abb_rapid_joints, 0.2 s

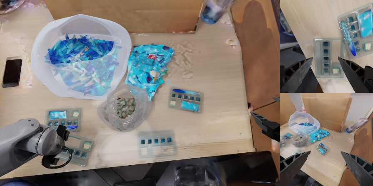R joints 13 57 -8 -129 53 31 50, 251 -394 330, 74 31 -59, 40 -92 2, 82. L joints 30 -15 9 -125 -165 -33 60, 244 246 55, 2 4 -100, 93 -36 0, 70. Camera 94 -31 848, 41 -4 -91, -10 -99 0
T_ROB_R: MoveAbsJ [13.3,56.7,-8.2,-129.0,53.0,31.4,50.3], vmax, fine, tool0;
T_ROB_R: g_MoveTo 82.2;
T_ROB_L: MoveAbsJ [30.1,-15.4,9.1,-124.5,-164.7,-32.8,60.3], vmax, fine, tool0;
T_ROB_L: g_MoveTo 69.7;

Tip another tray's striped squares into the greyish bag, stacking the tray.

T_ROB_L: MoveAbsJ [34.2,-15.3,5.9,-123.7,-164.0,-32.7,60.1], vmax, fine, tool0;
T_ROB_L: g_MoveTo 69.2;
